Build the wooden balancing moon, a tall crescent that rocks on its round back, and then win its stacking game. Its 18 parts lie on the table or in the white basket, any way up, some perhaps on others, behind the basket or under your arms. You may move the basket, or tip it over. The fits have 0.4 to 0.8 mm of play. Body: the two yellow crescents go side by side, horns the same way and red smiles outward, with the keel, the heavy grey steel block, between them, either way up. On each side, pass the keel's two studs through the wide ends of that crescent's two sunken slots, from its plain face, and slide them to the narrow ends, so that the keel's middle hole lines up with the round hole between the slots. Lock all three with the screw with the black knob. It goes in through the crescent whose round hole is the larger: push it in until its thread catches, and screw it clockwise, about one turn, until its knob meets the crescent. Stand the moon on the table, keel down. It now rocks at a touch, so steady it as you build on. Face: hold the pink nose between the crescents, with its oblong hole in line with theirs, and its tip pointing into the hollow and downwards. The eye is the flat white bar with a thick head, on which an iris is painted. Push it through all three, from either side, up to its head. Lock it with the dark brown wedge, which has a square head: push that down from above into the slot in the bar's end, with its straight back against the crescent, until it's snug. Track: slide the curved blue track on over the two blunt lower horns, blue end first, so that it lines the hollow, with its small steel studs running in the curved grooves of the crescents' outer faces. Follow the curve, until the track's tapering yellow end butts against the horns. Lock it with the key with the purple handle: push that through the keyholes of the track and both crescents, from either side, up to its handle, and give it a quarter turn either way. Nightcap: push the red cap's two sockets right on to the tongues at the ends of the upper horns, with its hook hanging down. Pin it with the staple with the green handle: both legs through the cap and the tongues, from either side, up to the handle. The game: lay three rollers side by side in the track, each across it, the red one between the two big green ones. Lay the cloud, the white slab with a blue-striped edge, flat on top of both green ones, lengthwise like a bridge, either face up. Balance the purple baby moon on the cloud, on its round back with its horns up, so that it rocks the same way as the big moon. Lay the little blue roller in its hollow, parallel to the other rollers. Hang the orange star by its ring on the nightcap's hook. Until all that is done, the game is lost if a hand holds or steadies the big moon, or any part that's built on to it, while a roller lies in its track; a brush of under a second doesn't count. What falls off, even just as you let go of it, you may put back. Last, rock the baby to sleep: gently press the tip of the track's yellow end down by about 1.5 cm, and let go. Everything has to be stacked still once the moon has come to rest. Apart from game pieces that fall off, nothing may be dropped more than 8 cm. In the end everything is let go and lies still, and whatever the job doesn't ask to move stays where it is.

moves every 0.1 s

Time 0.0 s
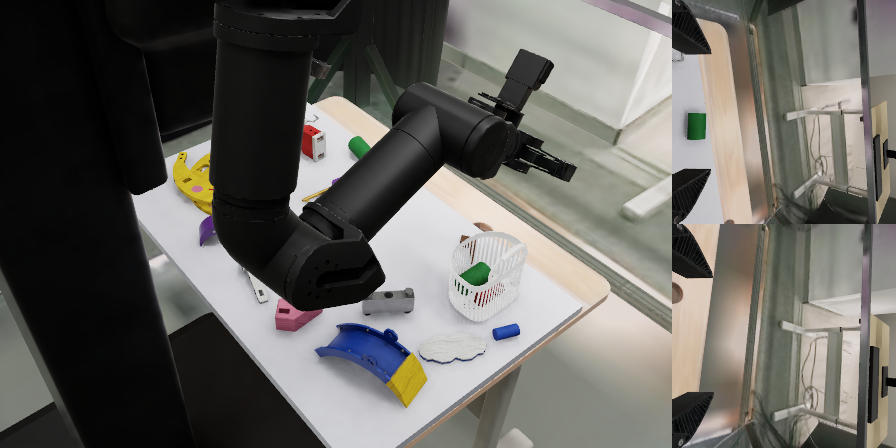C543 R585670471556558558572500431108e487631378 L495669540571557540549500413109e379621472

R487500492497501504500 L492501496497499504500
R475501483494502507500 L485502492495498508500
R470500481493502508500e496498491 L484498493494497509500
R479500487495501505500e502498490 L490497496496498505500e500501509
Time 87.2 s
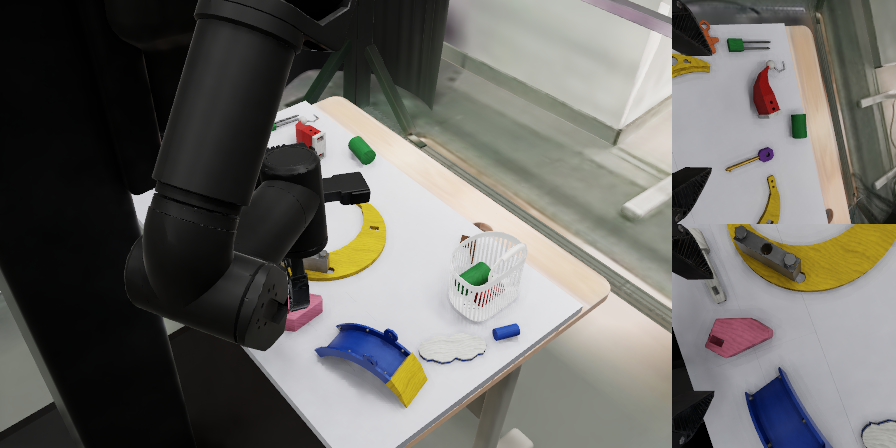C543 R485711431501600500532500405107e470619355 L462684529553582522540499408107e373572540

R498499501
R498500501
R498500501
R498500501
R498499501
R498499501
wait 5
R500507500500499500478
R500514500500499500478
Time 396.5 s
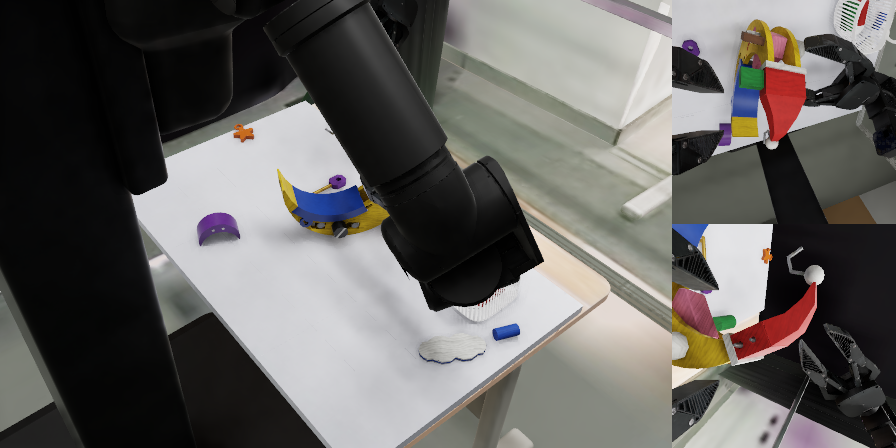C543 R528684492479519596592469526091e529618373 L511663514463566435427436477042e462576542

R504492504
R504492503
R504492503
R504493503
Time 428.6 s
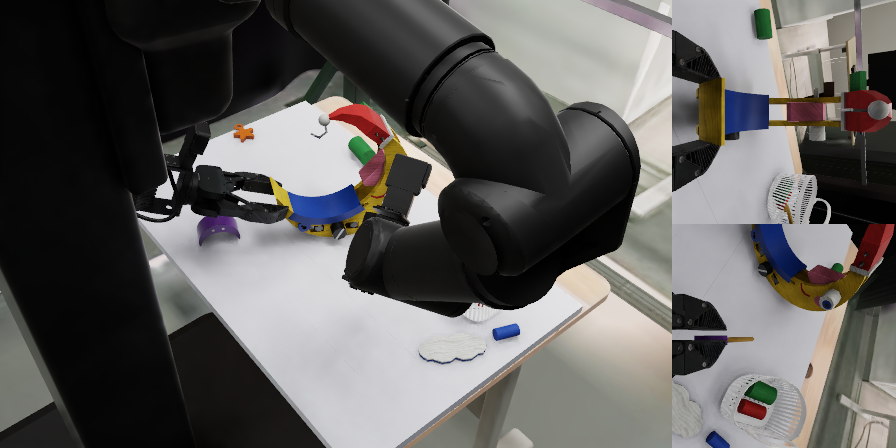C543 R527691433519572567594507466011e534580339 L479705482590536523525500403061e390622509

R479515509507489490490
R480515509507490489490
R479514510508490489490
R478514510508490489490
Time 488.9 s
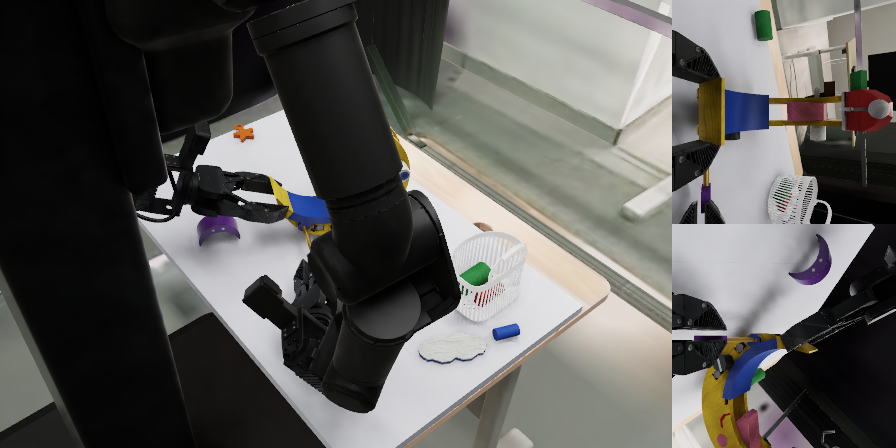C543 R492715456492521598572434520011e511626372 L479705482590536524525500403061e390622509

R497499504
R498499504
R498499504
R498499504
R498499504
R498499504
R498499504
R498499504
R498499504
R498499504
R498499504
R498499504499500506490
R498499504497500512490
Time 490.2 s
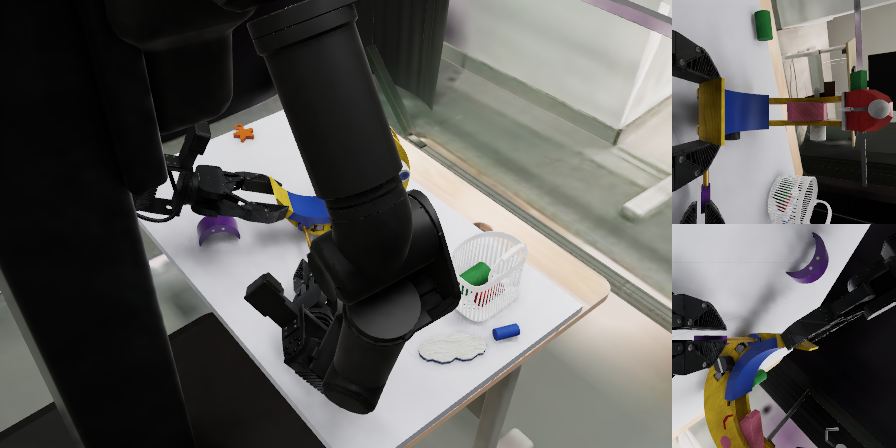C543 R492715456492521597575437520011e511626372 L479705482590536524525500403061e390622509

R498499504498499507490
R498499504
R498499504
R498499504
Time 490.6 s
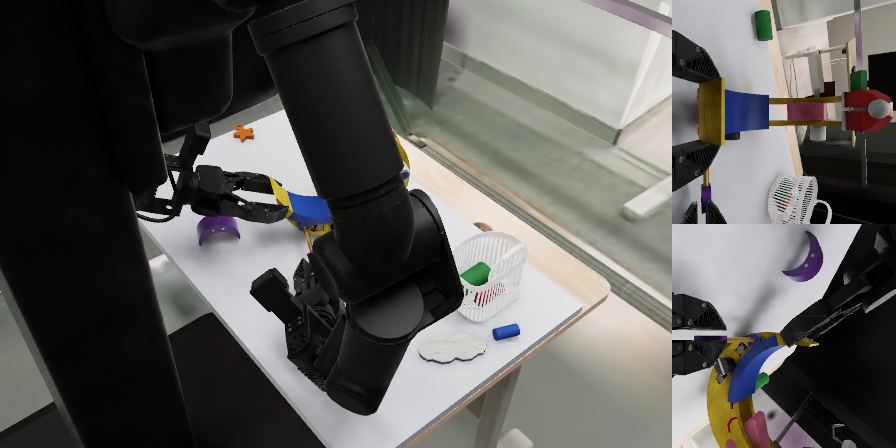C543 R493715456490522597578442521011e511626373 L479705482590536524525500403061e390622509

R498499504
R498499504
R498499504
R498499504
R498499504
R498499504
R498499504
R498499504
R498499504
R499499501502500497490
R500499498503499494490
R501499497503499493490
R501500497502499495490
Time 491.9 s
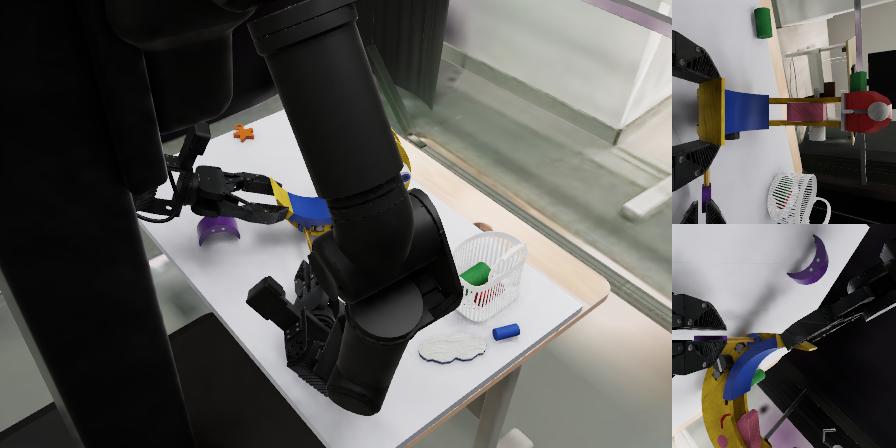C543 R493714455491520597574436520011e511626373 L479705482590536523525500403061e390622509

L499500503
L499500503
L500500503
L499500503
L499500503
L499501503
L499501503
L499500503
L500500503
L499500503
L499500503
L499500503
L499501503
R498500503501500497490 L499501503
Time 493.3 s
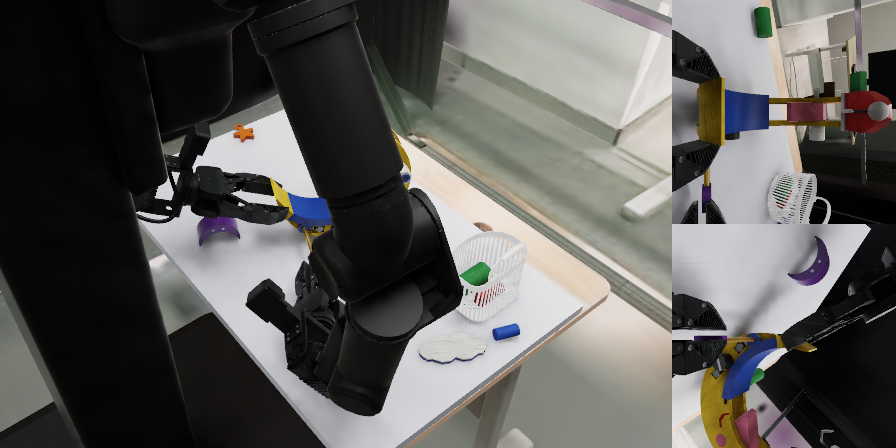C543 R493715455491519598572433520011e511626373 L479705481590536523525500403061e390622508

R497499506502500493490 L499500503
R496499507503501492490 L500500503
R496499507502500495490
R497499506
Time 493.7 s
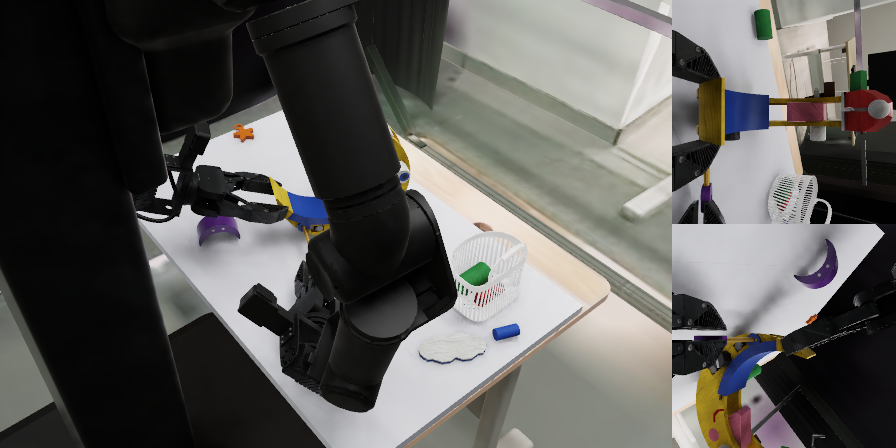C543 R492715456493518598566427518011e510627373 L479705482590536523525500403061e390622509

R497498505
R497498505
R498498504
R498498504
R497498504
R497498504
R498498504
R498498504
R497498504
R497498504
R498498504
R498498504
R499498499500500503490
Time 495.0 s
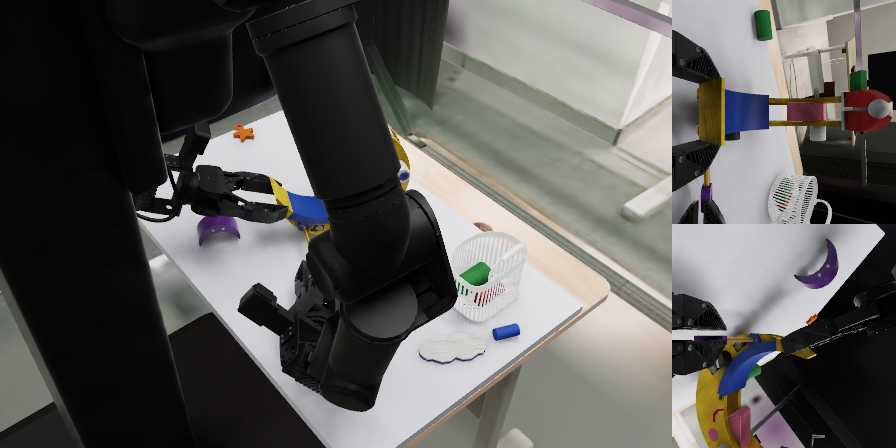C543 R492715456493518598565427518011e510627373 L479705482590536524525500403061e390622509

R500498495499500505490
R501499493499500505490
R501499494499500503490
R501500494499500503490 L500501502
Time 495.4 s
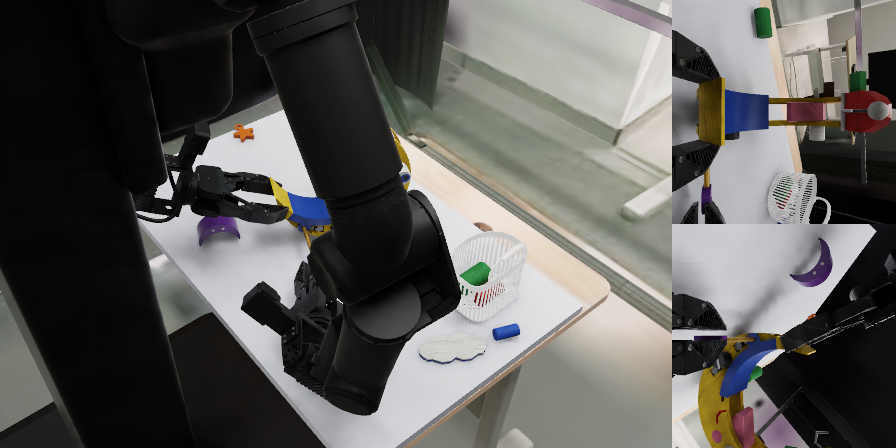C543 R493714455492519598570431519011e511626372 L479705482590536523525500403061e390622509

R502500492499501503490 L500501502
R503500491498501504490 L500501502
R503501490498500504490 L499501502
R505501492 L499500502
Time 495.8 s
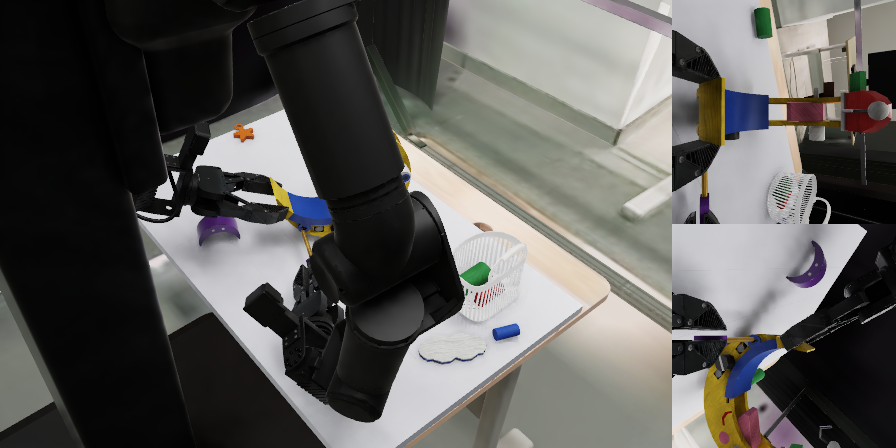C543 R492714452491520598573435520011e511626371 L479705482590536523525500403061e390622509

R505501496 L500500502
R504501498 L500501502
R503501498 L499501502
R503501499 L499500502
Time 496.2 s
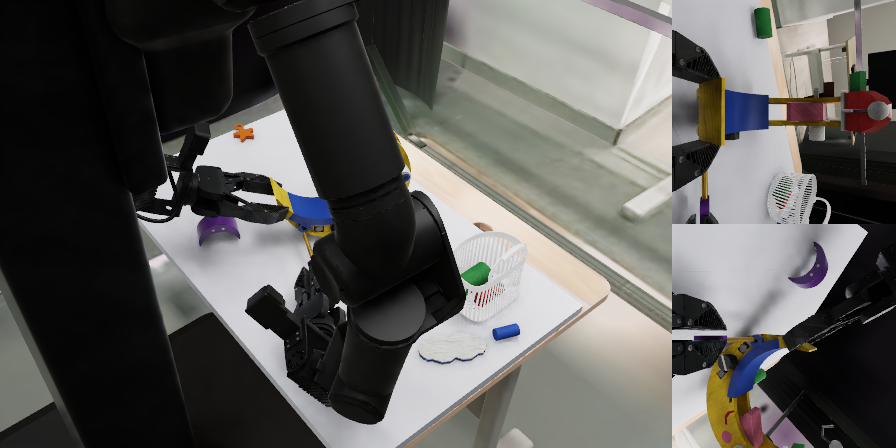C543 R493714451491520598573435520011e511626371 L479705482590536523525500403061e390622509

R502500500
R502500500 L500501502
R502500499 L499501502
R503501499 L499500502
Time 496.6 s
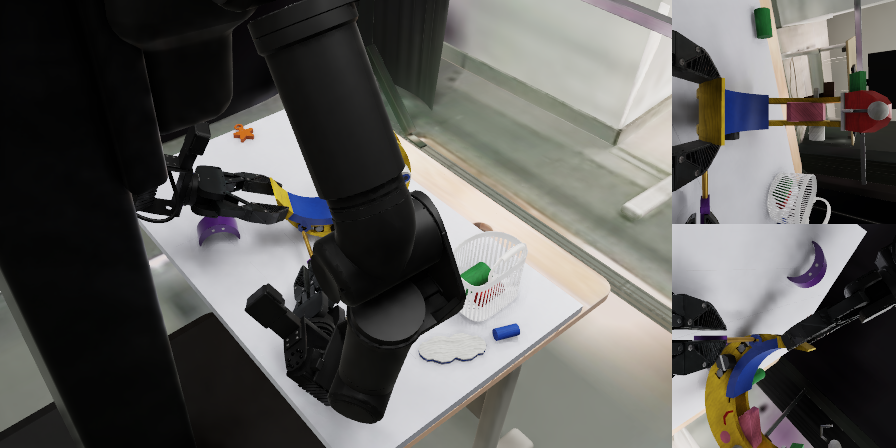C543 R493714452490520598574435520011e511626371 L479705482590536523525500403061e389622509

R503501498 L500500502
R503501498 L500501502
R503501498 L499501502
R503501498 L499500502
R503501498 L499500502
R503501498 L504495503499500507490
R503502498 L509489504498500513490
R503502498 L508489504498500508490
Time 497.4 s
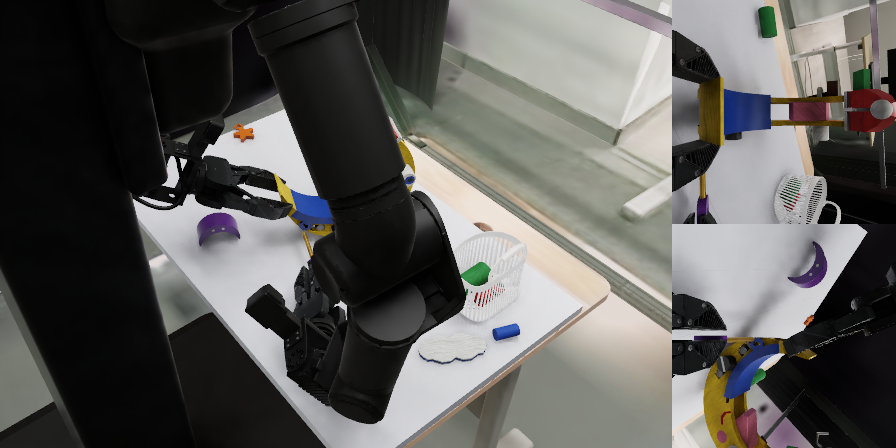C543 R493714451491520598573435520011e511626371 L481703482586546522525500403061e388619515

R503501499 L504495503
L500499502
L499500502
L500500502
L500500502
L499500502
L499500502
L500500502
L500500502
L499500502
L499500502
L500500502
L500500501
L500500499
hold
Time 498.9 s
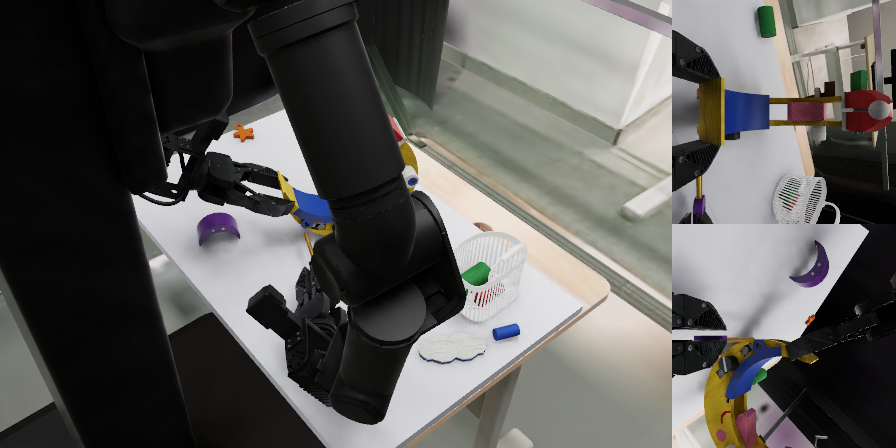C543 R493714451491520598573435520011e511626371 L482702482586547522525500403061e388618516

hold
hold
hold
L500500500500500500540
L500500500500500500540
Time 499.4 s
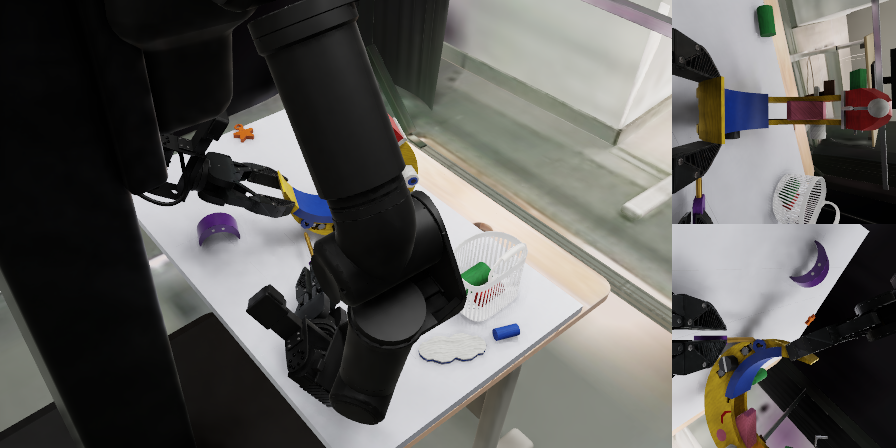C543 R494714451491520598573435520011e511626371 L482702482586547522525500403064e388618516

L499500501500500500536
L499501502500500500519
L498501502500500500506
L498502503
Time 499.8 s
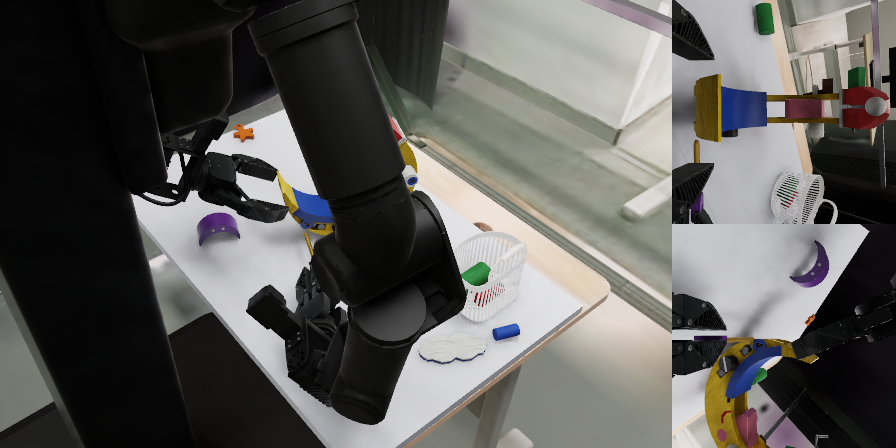C543 R494714451491520598573435520011e511626371 L482702481586546521524499403101e388618516

L498502503
L498502503
L498501503
L498501503
L498501502
L498501502
L498501503
L498501503
L498501502
L498501502
L498501502
L498501502
L498501502
L499501502
L499501501
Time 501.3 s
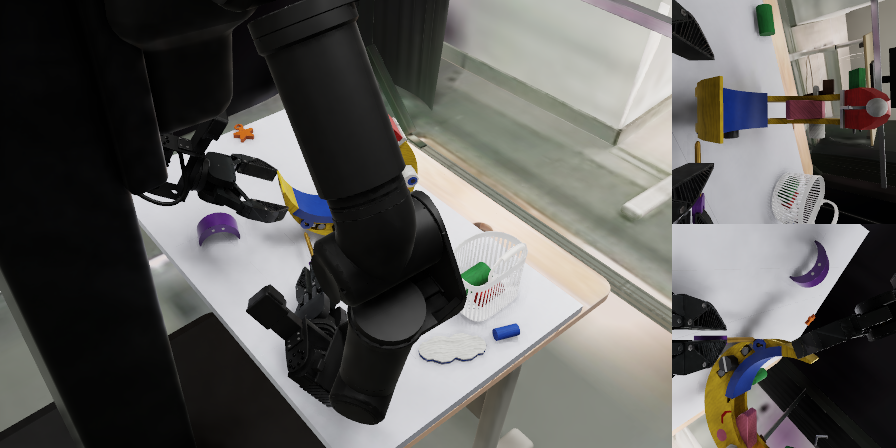C543 R494714451491520598573435520011e511626371 L482702482586546521524500403101e388618516

L492497499
L485493497
L480491494
L480490494
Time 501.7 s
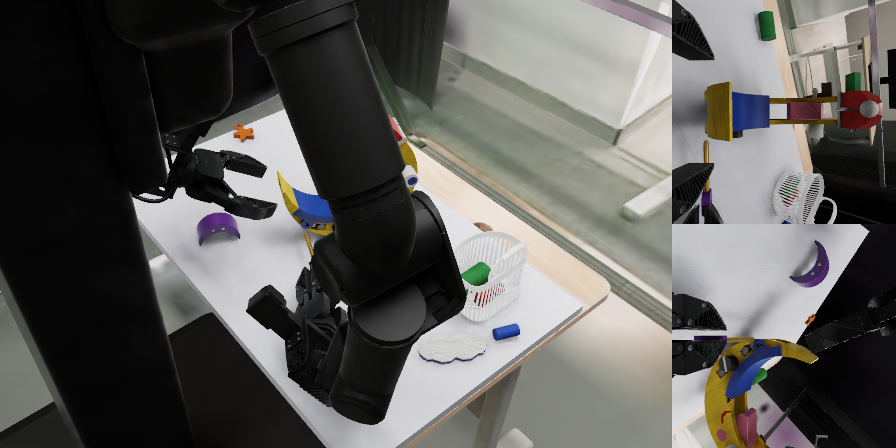C543 R494714451491520598573435520011e511626371 L476699481586546522525500403101e385616517

L486494496
L488495497
L489493497
L488494496
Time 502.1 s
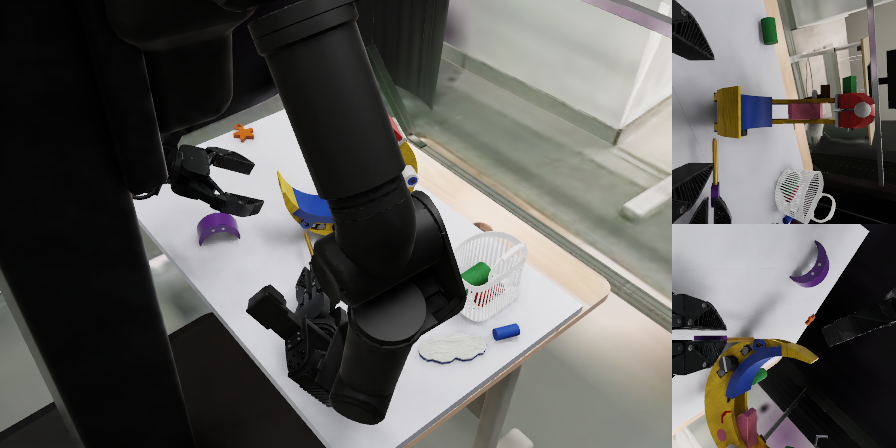C543 R494714451491520598573435520011e511626371 L471696480586546522524500403101e382614518

L490495497
L492497498
L493497498
L493496498
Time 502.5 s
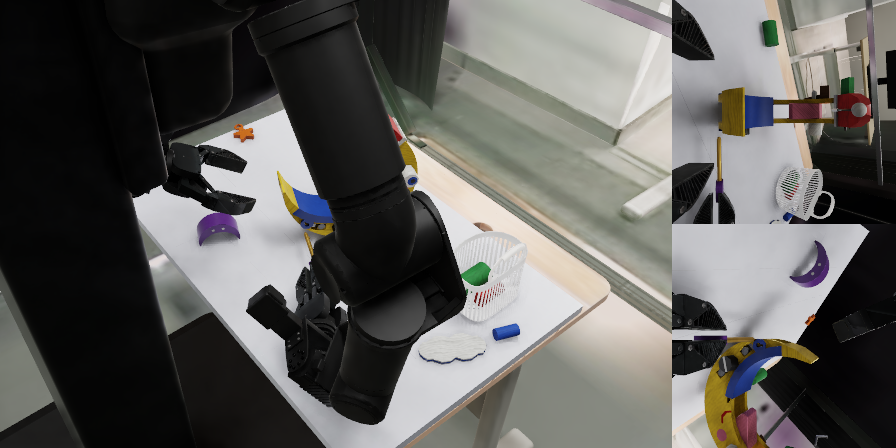C543 R494714451491520598573435520011e511626371 L469695479586546522524500403101e381612518

L493496498
L494497498
L496499499
L498500499
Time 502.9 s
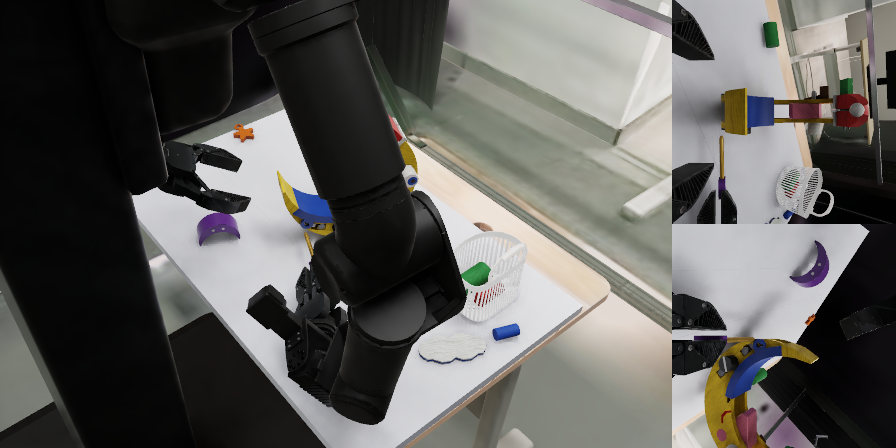C543 R494714451491520598573435520011e512625370 L467694478586546522525500403101e380612518

hold
hold
R497491499495496495490
R495482497491492490490
R496472494490491488490
